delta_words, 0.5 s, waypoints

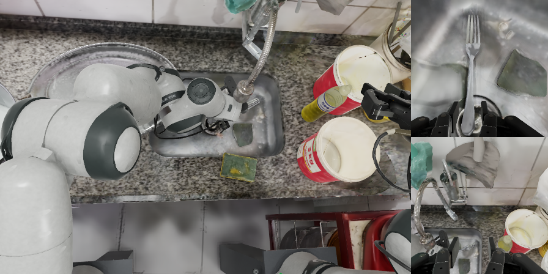R 403 490 231, -3 69 72, 100 0 4, 45. L 220 1043 355, 34 93 15, 46 -2 -89, 34. Camera 1084, 15 96 25, 99 -16 0

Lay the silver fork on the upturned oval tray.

R right 0 close 1 L right 12 down 11 away 8 tipaway 1 cw 1 tipright 1
